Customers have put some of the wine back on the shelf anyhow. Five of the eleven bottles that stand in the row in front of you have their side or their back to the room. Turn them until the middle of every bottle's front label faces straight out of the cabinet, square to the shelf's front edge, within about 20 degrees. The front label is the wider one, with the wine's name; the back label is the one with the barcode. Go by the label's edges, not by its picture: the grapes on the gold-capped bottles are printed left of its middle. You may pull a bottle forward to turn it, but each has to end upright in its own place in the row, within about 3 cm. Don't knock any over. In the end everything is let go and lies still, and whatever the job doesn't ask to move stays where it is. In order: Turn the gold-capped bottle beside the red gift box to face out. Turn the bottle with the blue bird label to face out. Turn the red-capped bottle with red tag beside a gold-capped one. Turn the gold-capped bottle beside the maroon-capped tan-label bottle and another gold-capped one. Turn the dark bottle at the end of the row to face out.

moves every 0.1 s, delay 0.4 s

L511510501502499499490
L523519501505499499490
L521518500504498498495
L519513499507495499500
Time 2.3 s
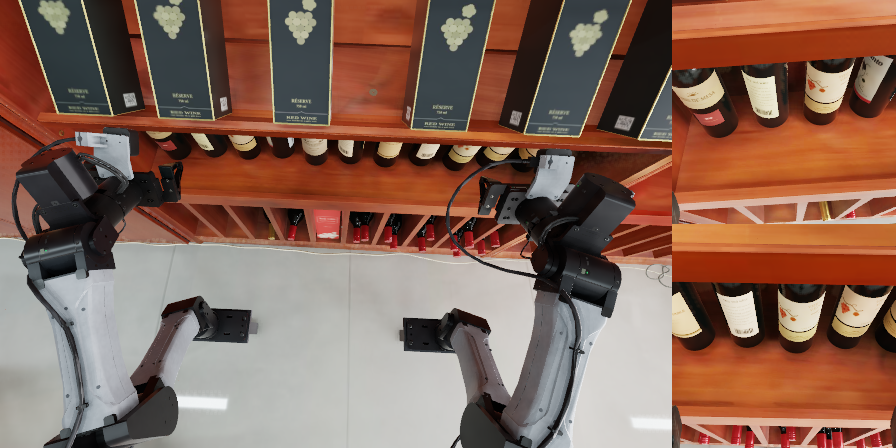C570 R582636322498553585600500502098 L416636330504553584600503493098

L521514502509493499500
L526521502508493498500
L513514501505492498500
L511512503505490499500
L517511505508491499500
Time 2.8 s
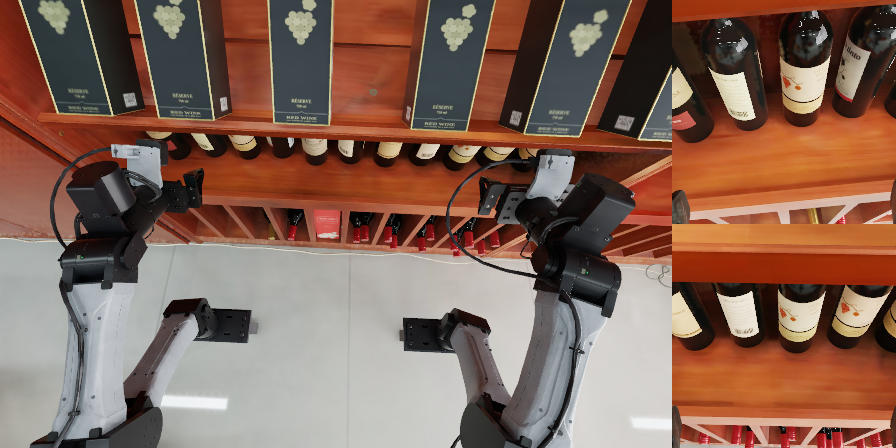C570 R582636322498553585600500502098 L428645331509548587599503489089

L525517505509492499500
L511512503506491499500
L511511505506490499500
L517510508508490499500
L527518509507492500500
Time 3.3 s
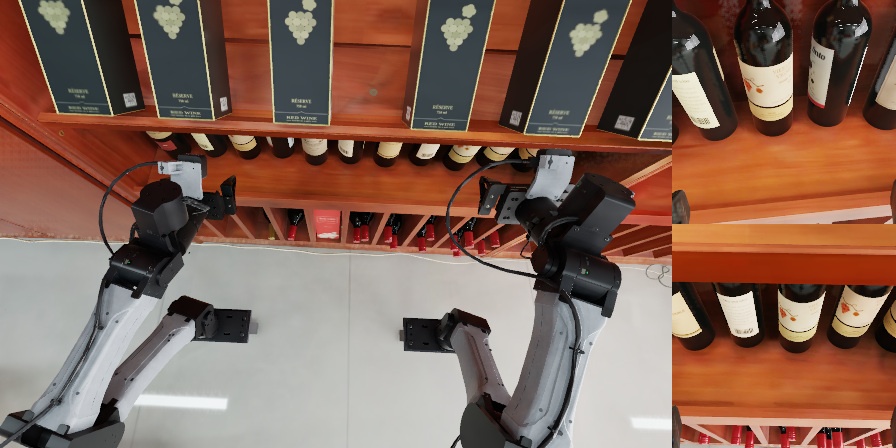C570 R582636322498553585600500502098 L441654332509541591599502490089

L514515506504492500500
L513511507505491500500
L520507509508492499500
L529511510508493500500
L516513506504494501500
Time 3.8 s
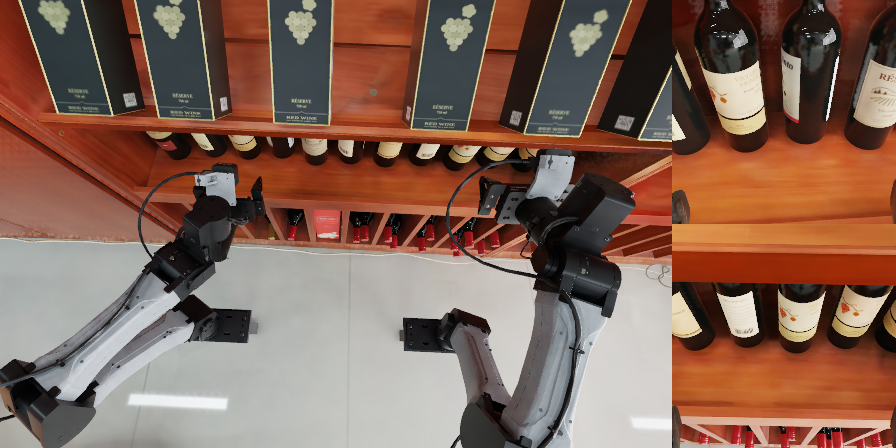C570 R582636322498553585600500502098 L452661335505535594600503494089

L516510507505493501500
L523505510507493500500
L532510512507494501500
L521503509505495501500
L523494512507495499500
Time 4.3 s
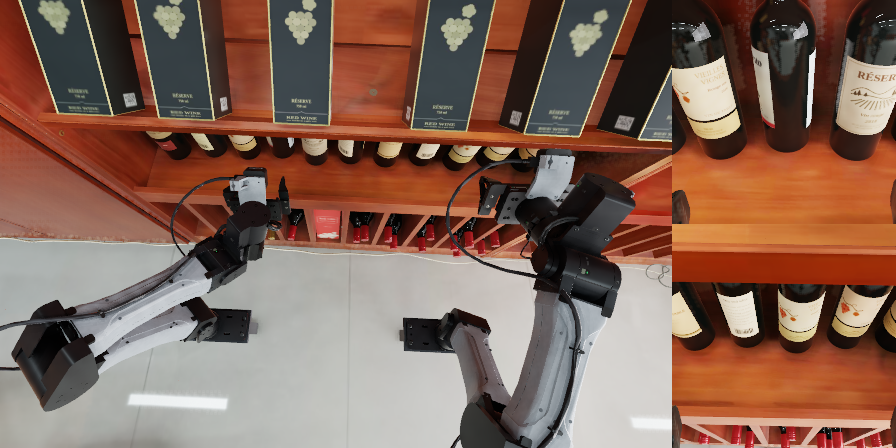C570 R582636322498553585600500502098 L463665339500526597600501499089

L530487517510495497500
L540491520510495498500
L527494513506496501500
L527492513506496501500
L531488517508496500500
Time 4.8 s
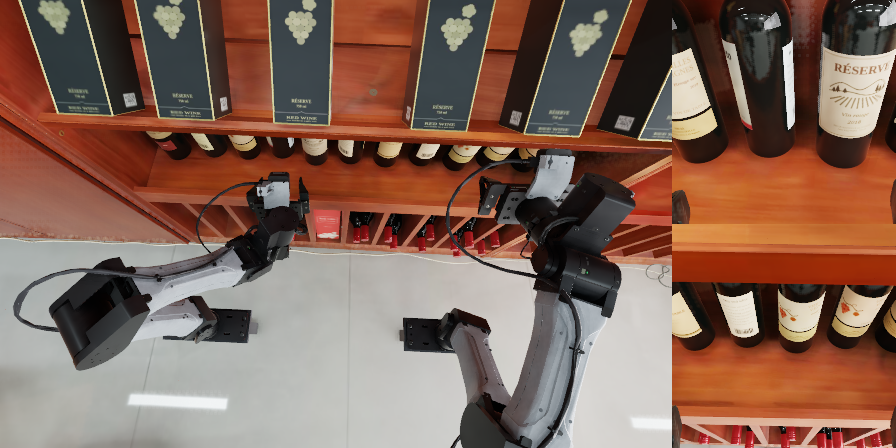C570 R582636322498553585600500502098 L473671342497521598600503503089

L541491520508496500500
L529494513505497502500
L529492514505497502500
L532489517507496500500
L541491521508496500500
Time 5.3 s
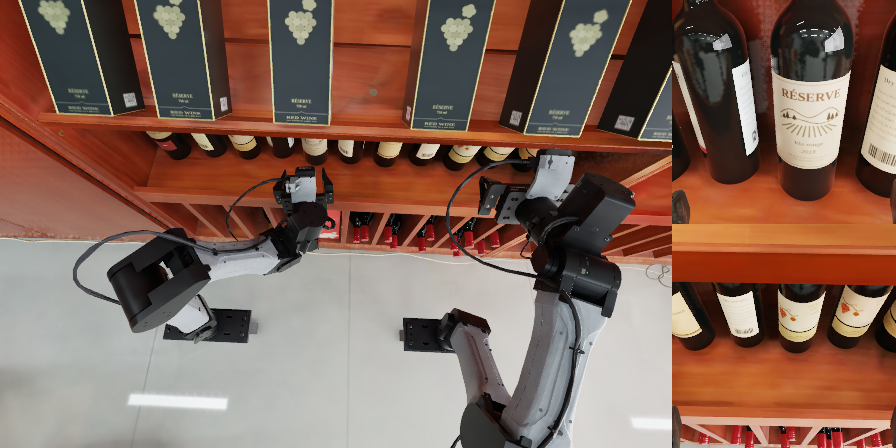C570 R582636322498553585600500502098 L488672349494512599600501506089

L530495514505497502500
L529494514504497502500
L529490515504497501500
L533490516505498500500
L529493513504498501500
